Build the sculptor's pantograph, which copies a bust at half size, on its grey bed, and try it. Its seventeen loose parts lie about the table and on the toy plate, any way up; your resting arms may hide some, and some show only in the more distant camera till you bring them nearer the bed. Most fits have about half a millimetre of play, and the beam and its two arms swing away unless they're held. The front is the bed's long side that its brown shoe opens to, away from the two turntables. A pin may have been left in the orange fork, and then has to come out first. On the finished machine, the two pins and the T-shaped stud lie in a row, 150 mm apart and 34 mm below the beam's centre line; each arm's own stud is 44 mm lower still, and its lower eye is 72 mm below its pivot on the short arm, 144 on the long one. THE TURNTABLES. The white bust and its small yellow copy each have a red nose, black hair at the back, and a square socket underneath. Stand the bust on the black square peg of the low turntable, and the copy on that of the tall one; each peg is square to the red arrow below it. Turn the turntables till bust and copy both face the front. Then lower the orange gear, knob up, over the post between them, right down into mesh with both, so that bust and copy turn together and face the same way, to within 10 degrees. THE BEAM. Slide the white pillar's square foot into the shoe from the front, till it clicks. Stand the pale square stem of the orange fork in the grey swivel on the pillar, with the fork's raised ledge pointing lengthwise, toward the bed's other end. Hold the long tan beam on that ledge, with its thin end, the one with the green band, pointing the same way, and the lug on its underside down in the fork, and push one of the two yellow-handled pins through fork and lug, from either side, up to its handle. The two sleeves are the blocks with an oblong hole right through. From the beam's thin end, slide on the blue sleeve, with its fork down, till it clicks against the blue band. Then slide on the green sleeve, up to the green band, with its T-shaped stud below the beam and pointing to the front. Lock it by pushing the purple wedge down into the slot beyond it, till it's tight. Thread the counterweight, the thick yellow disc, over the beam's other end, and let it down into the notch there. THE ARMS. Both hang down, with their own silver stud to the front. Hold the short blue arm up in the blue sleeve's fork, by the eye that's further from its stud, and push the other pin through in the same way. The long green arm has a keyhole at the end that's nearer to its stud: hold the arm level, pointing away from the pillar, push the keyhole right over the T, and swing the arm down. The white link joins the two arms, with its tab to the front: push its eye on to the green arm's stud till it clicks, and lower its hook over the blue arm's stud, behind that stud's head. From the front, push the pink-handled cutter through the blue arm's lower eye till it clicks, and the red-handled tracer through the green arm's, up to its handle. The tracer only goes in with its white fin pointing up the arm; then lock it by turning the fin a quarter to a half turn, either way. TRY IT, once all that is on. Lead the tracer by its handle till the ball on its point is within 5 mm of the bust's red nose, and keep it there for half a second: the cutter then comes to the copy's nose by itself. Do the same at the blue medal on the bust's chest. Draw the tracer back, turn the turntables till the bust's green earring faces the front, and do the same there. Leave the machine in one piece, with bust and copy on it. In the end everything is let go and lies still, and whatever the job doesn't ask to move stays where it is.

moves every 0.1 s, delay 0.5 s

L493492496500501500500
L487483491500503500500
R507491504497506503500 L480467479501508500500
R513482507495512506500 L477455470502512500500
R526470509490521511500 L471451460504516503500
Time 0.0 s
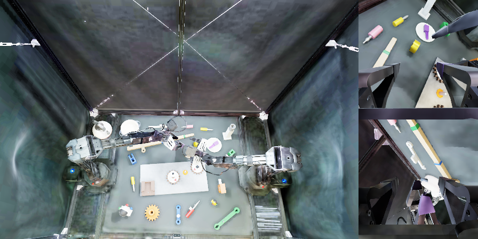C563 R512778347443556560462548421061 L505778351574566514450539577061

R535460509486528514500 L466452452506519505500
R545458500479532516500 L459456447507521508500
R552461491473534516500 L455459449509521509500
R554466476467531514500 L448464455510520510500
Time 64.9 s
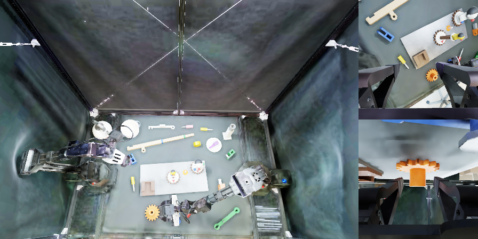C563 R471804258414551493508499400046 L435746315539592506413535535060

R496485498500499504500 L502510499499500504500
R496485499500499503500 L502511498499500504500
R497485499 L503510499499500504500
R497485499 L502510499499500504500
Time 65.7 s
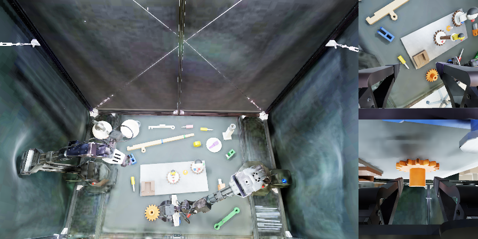C563 R471804257414551492509500400046 L435746315539592506413535534060

R477487500499501505500 L502510498499500504500
R478489501499501505500 L502511499499501505500
R482488501499500504500 L502511499499501504500
R485488501499500504500 L502510498499501504500
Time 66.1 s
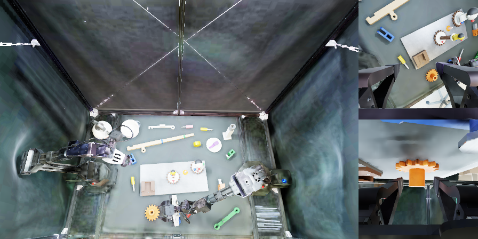C563 R470804257414551492509500400046 L435746315539592506413535534060

R486487501499500504500 L502510498499501504500
R487487501499501504500 L502510498499501504500
R488486501499501503500 L503510499499500504500
R490485502499501503500 L502510499499500504500
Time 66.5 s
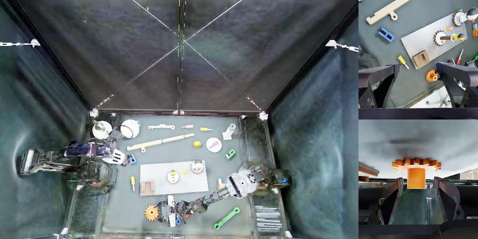C563 R465806257413549492509500400046 L435746315539592506413535534060

R493484502499500503500 L502510499499500504500
R494483502499500504460 L502510499499500504500
R494482502499500504460 L503510499499500504500
R495482501500500503468 L503510498499500504500
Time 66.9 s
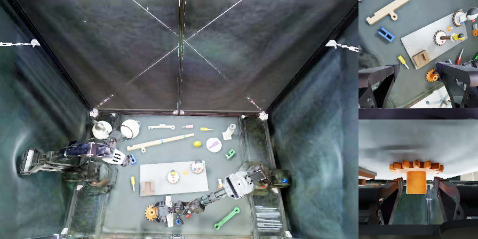C563 R462807256413549492509499400046 L435746315539592506413535534060

R494481502500501503470 L502510498499500504500
R495482501499501503470 L502510499499501504500
R496483501499500503470 L503510498499501504500
R496486501499500503490 L503510498499501504500
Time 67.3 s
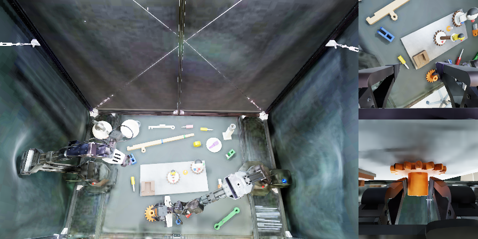C563 R461808256413549492509499400031 L435746315539592506413535534060

R497489501 L502510498499501504500
R497489502 L502510499499501504500
R497488502 L502510498499501504500
R497490502 L502511498499501504500
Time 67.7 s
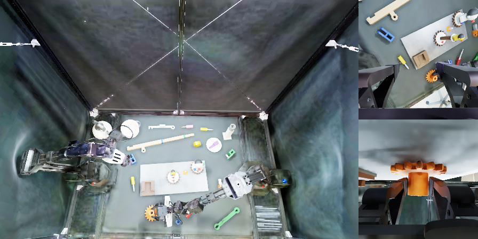C563 R461808257413549492509500400031 L435746315539592506413535534060

R498490502 L502510498499501504500
R498490501 L502511499499500505500
R497488502 L502511499499500505500
R497489502 L502510498499500504500
